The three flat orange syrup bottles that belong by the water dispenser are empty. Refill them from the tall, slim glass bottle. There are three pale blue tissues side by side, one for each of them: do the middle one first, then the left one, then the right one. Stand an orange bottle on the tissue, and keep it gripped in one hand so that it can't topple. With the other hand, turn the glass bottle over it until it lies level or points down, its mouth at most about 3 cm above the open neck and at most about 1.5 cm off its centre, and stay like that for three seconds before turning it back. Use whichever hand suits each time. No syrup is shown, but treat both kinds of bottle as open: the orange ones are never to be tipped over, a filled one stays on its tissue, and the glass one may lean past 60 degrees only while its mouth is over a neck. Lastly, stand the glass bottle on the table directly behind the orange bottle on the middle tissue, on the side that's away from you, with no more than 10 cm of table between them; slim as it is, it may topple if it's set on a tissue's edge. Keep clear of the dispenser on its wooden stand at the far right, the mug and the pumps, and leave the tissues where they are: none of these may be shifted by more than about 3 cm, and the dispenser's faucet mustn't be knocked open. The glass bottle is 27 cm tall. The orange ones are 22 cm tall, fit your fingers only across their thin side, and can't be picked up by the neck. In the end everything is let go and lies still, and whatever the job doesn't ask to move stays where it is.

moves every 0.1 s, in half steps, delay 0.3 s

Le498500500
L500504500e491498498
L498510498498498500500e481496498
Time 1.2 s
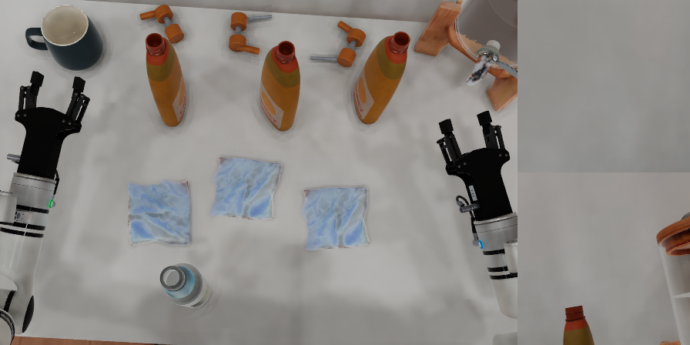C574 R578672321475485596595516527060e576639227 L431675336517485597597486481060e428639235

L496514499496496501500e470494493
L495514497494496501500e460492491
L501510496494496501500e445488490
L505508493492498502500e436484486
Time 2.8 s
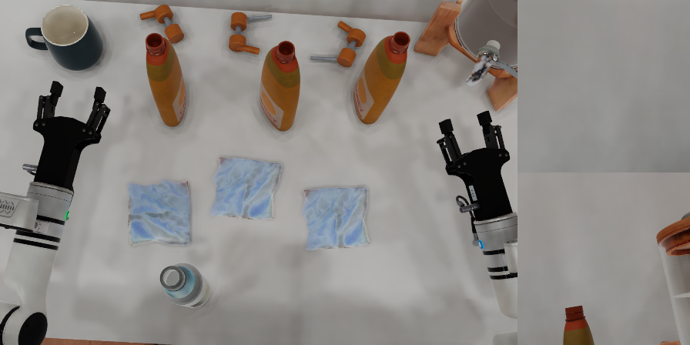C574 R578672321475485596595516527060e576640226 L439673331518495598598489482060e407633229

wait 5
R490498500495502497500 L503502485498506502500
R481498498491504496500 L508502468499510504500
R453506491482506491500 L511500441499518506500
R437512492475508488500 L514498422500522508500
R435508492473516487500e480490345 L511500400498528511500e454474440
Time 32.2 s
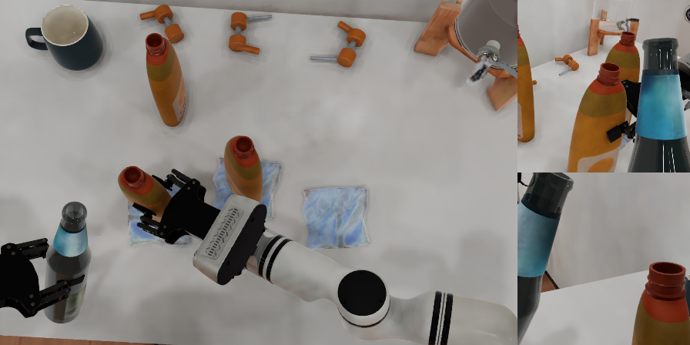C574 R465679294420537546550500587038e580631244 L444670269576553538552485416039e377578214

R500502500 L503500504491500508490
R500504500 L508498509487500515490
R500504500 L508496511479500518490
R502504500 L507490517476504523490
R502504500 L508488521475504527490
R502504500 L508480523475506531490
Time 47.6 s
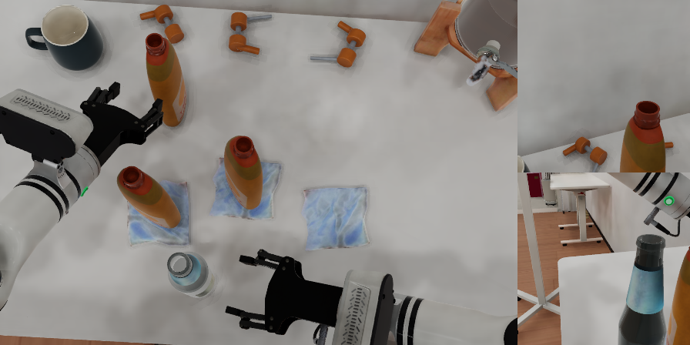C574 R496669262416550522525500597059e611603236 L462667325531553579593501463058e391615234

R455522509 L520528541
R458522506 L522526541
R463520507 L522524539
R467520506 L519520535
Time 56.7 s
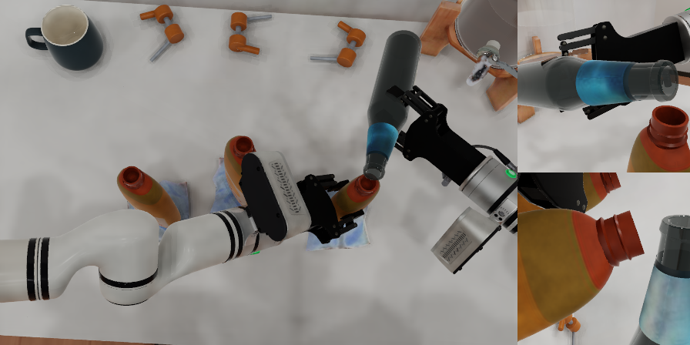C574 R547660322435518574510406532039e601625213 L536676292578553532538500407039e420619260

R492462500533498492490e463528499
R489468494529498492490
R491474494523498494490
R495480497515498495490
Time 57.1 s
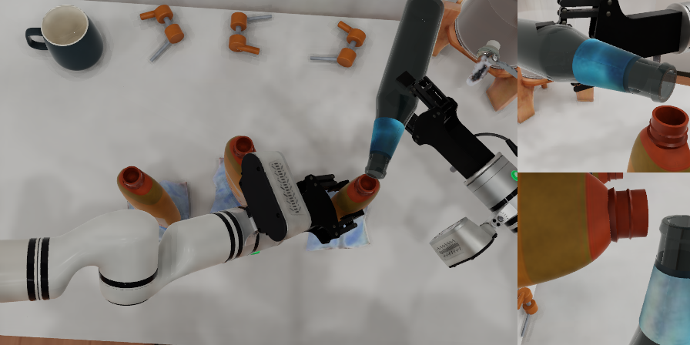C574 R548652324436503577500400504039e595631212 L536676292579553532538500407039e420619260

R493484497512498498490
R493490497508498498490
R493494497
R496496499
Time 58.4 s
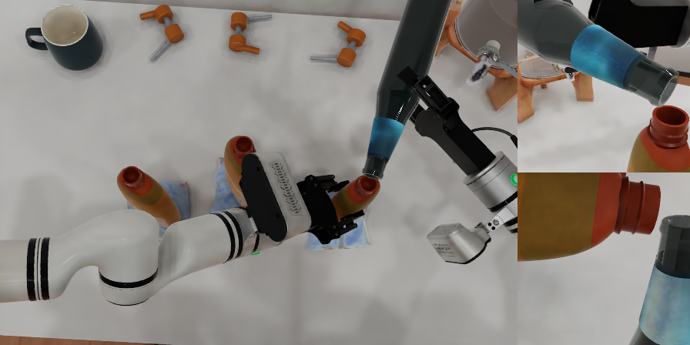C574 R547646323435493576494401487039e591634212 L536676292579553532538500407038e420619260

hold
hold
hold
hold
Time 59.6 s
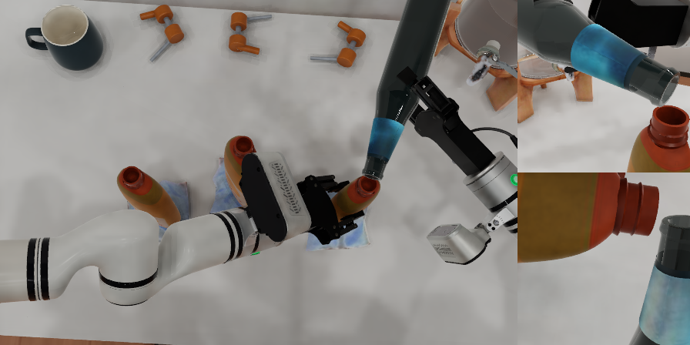C574 R547646323435493575495401487039e591634212 L536676291579553532538500407038e420619260

hold
hold
hold
hold
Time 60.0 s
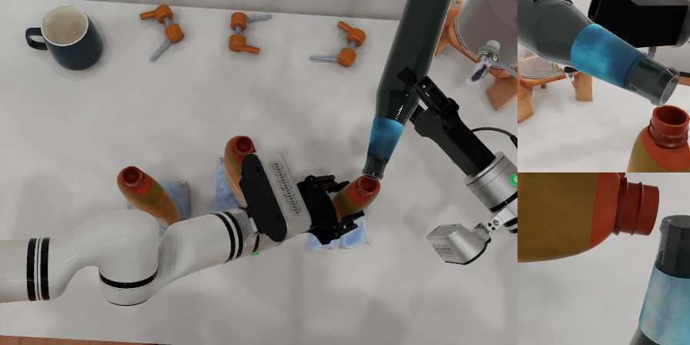C574 R547646323435493575495401487039e591634212 L536676291579553532538500407038e420619260

hold
hold
hold
hold
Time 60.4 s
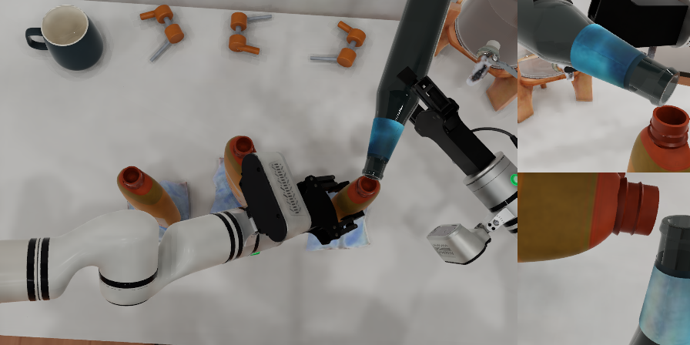C574 R547646323435493575495401487039e591634212 L536676291579553532538500407038e420619260

hold
hold
hold
hold
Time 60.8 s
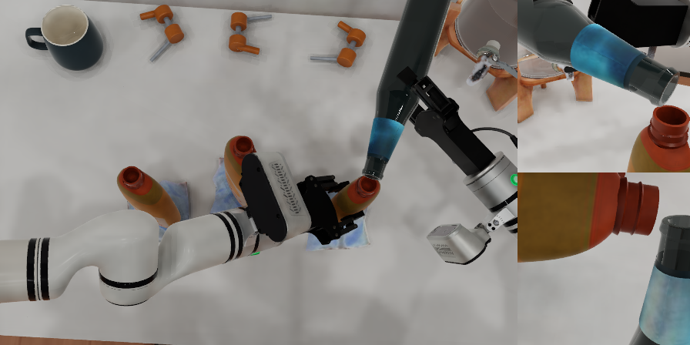C574 R547646323435493575495401487039e591634212 L536676291579553532538500407038e420619260

hold
hold
hold
hold
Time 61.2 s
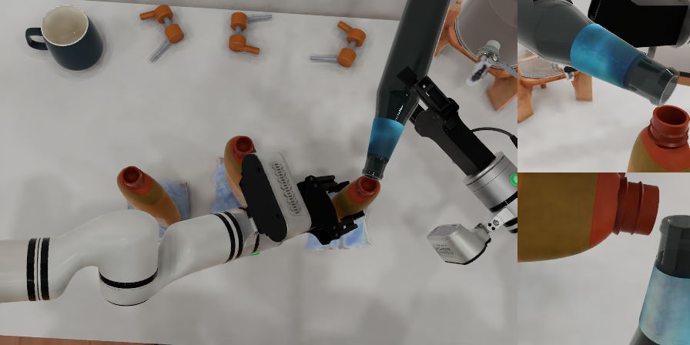C574 R547646323435493575495401487039e591634212 L536676291579553532538500407038e420619260

hold
hold
R500506500494500503490
R500514500489500504490
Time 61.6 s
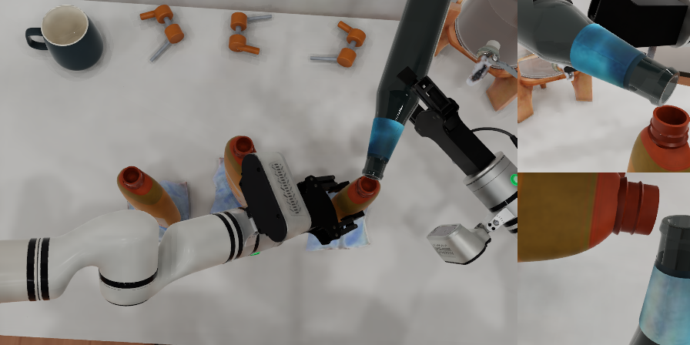C574 R547646323435493575495401487039e591634212 L536676291579553532538500407038e420619260

R498526500479500506490
R500534500471502510490
R502542498465502511490
R501548496461500511490
R500548492460500512490
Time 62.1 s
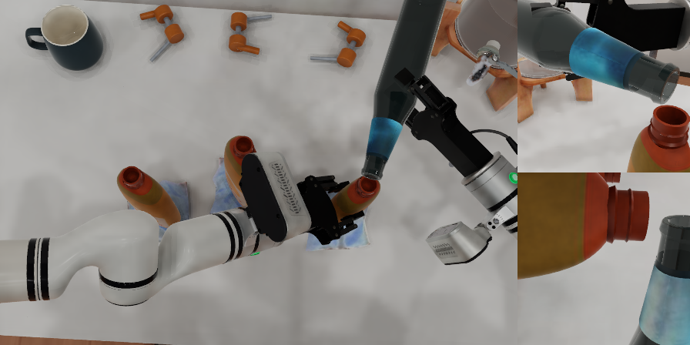C574 R547649323435498576500400498039e593632212 L536676291579553532538500407038e420619260

R500546490458500512490
R498542488458500512490
R500538490459500510490
R499528494461498511490
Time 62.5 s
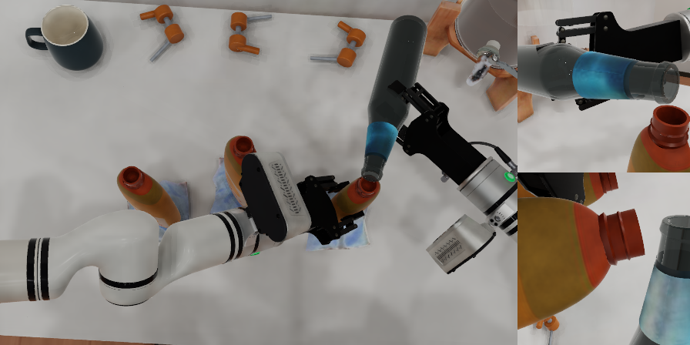C574 R546660322434516574512406531039e599627212 L536676291579553532538500407038e420619260

R502524500460500512490
R506518509461500511490 L498500502500500502521
R509512517465498509490 L498500502500500502521
R500504520469500508490 L498500502502500502518
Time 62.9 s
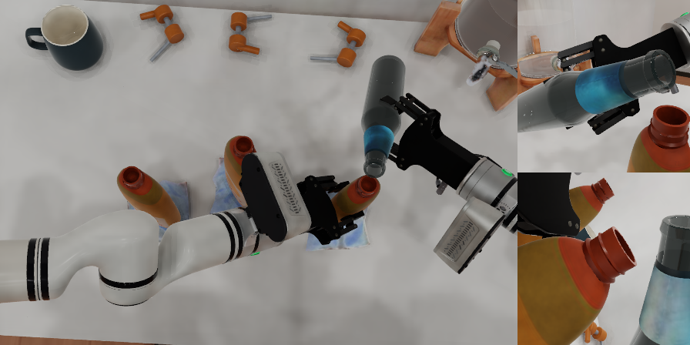C574 R545666320432529567521420556039e605621216 L536676291579553532538500407038e420618260

R489500518475500509490e502482542 L504492501502500498505
R465500521474502511490e494488544 L495484497
R443500523470504512490 L488476492
R408492528468504514490 L469466490
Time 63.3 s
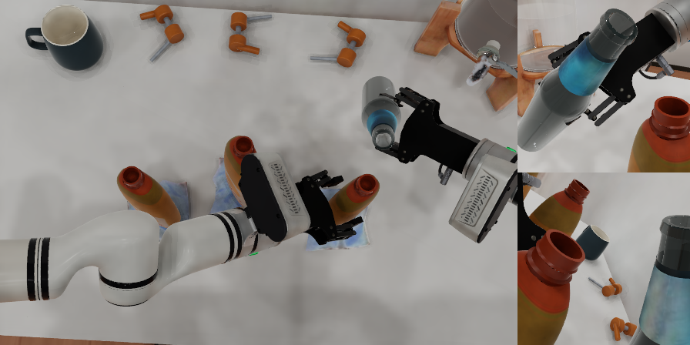C574 R545669322429539559527439574039e609613227 L535678292577555532539500408057e419618260

R393490535466508515490 L457460486
R380486535467510517490 L450456483
R379486536468510514490 L446458484
R388494534474508511490 L451460487
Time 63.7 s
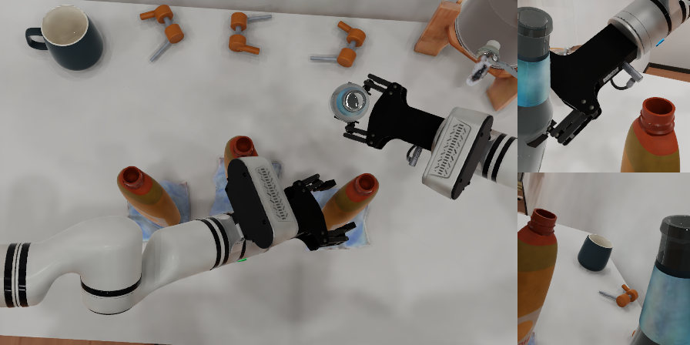C574 R532669327427545551537463585039e606610238 L531674289578554532538500408058e414616259

R396498530478506510490 L455464488
R421514523481508508490 L466470492
R434522517485506505490 L475476495
R461538511491504504490 L489482498
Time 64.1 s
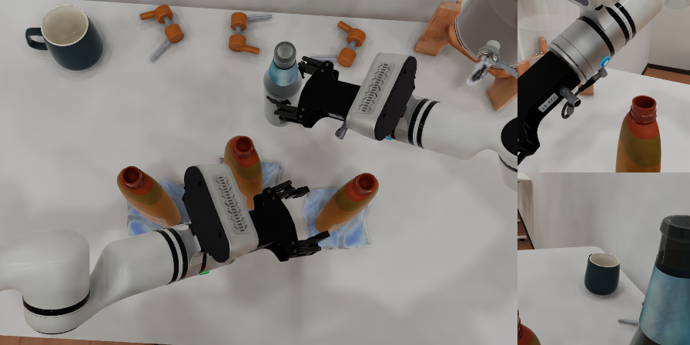C574 R509668332425549545546489588039e597605254 L521667285578554532538500408058e404611256

R477544506e463544499 L502486500
R490542500 L506488501
R495534495 L506490499
R500518500 L506490499
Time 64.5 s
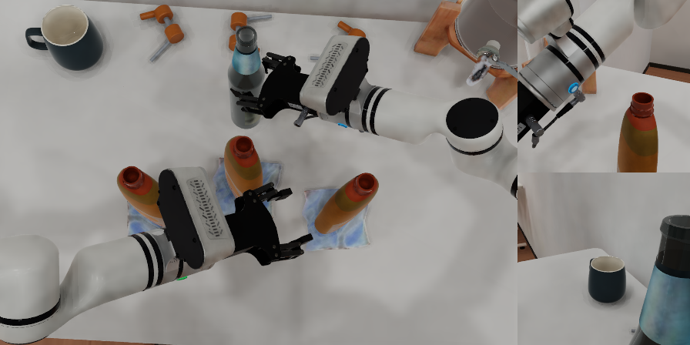C574 R498673336425550544549498587039e588608261 L516665283577555533539500408058e400607254

R502510500 L506490501
R504506499 L506488501
R504506499 L506488501
R504506499 L506490501
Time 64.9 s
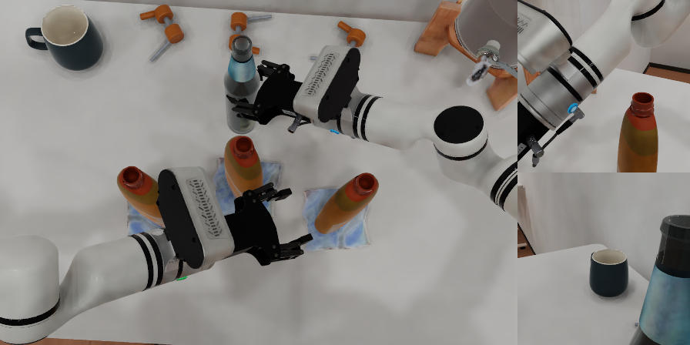C574 R497678336424549543549499587039e585612260 L516665283577555533539500408058e399607254

R504506499 L506488501
R504506499 L506488501
R504506499 L506488501
R504506499 L508488498
R504506499 L508488498
R504506499 L506492499
R502504500 L504494501
R502504500 L504494501
R502504500 L504494501
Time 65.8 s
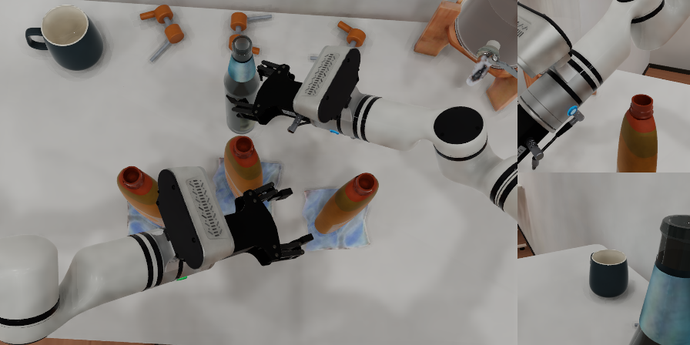C574 R497678336424549543550499587039e585613260 L516664283577554532539500408058e399607254

R502504500 L502496502
R502504500 L502496502
R502504500 L502496500
R502504500
R502504500
R502504500
R502504500
R502504500
R502504500
R502504500
R502504500498500498522
R502504500498500498522
R502504500500498498519
R498496502500500500505
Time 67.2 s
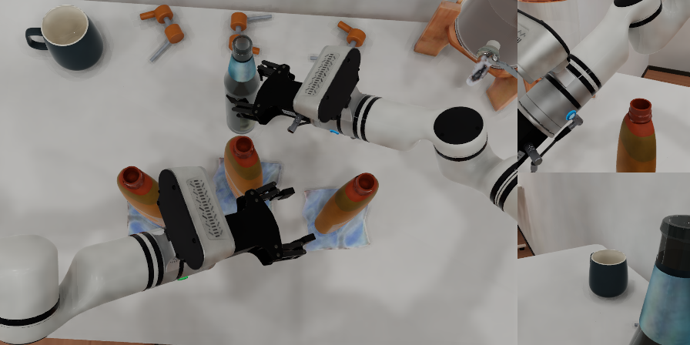C574 R497678336425549543550500587040e585613260 L516663283578554532538500408058e399607254

R496494503
R496494501
R498494502
R498494502
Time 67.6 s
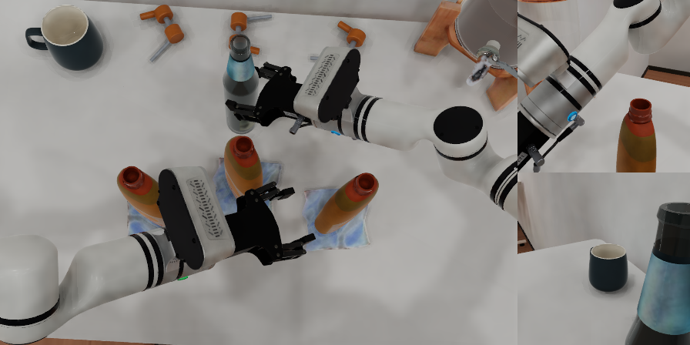C574 R497680335425551543550500587059e585612260 L516663283578554532538500408058e399607254

R498496502
R507488497
R517482491
R535474483
R549470478
R558466483
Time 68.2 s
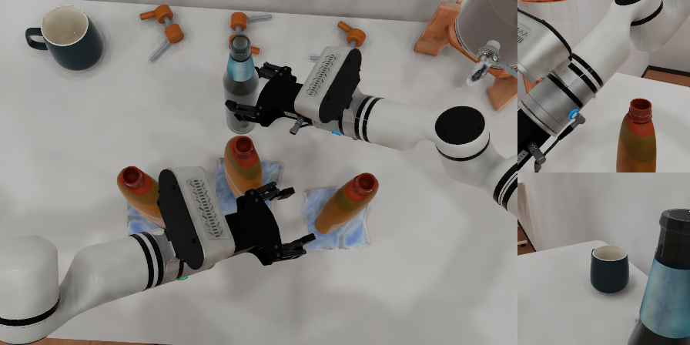C574 R498678335425551542549500587059e586611260 L516663283578554532538500408058e399607254

R561466486
R553466500
R547468511
R534474518
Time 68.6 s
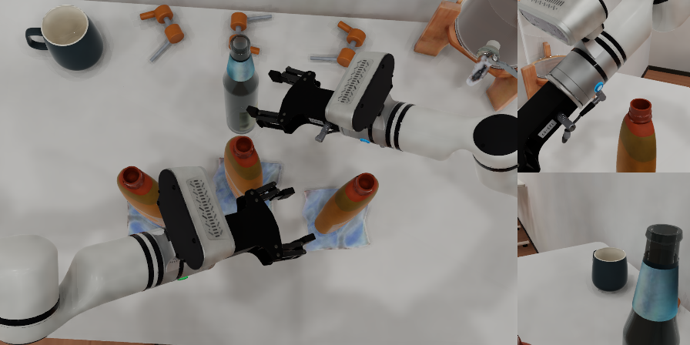C574 R507672330425551542549500587059e595606256 L516663283578554532538500408058e399607254

R524480518
R508486511
R499488506
R496492503
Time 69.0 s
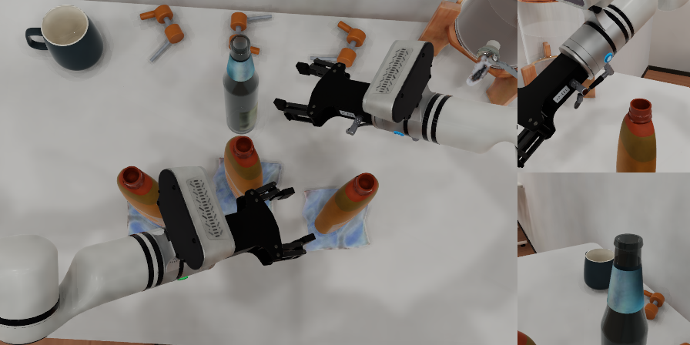C574 R515668331425551543550500587059e600602254 L516663283578554532538500408058e399607254

R496492503
R498492502
R498492502
R496494503
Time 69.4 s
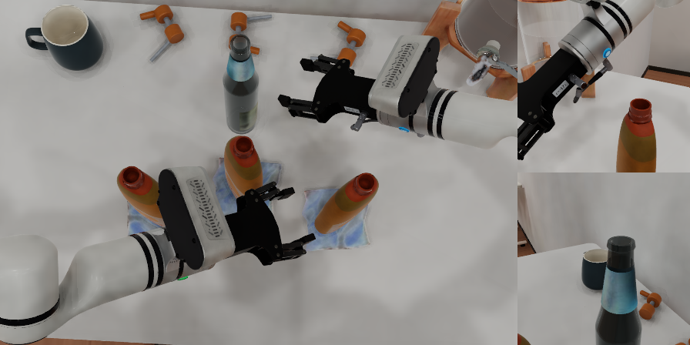C574 R516667332425551543550500587059e600602254 L516663283578554532538500408058e399607254

R496494503
R496494503
R496494503
R496494503
R498494502
R498496502
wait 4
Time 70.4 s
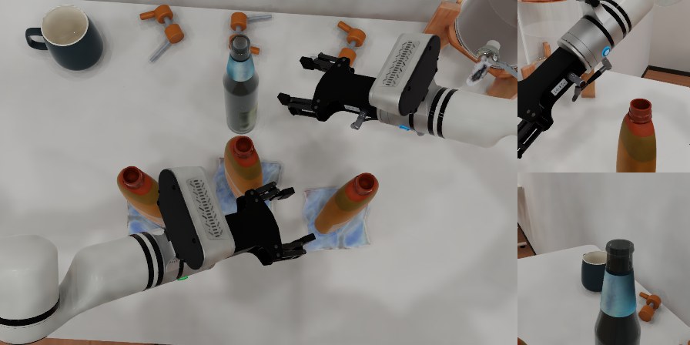C574 R516667332425551543550500587059e600601254 L516663283578554532538500408058e399607254

hold
hold
hold
hold
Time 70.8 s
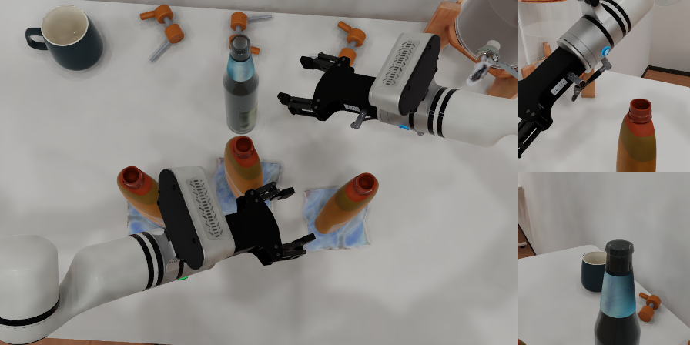C574 R516666333425551543550500587059e600601254 L516663283578554532538500408058e399607254

hold
hold
hold
hold
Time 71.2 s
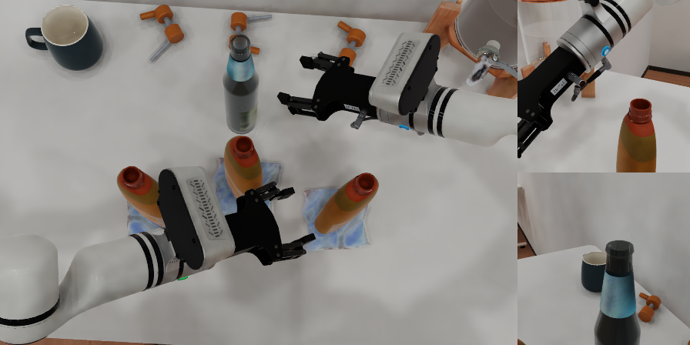C574 R516666333425551543550500587059e600601254 L516663283578554532538500408058e399607254

hold
hold
hold
hold
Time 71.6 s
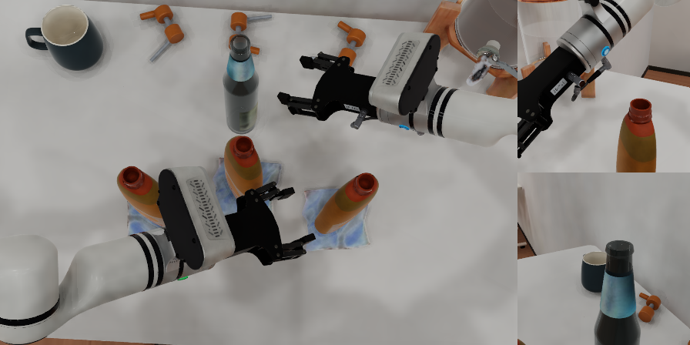C574 R516666333425551543550500587059e600601254 L516663283578554532538500408058e399607254

done
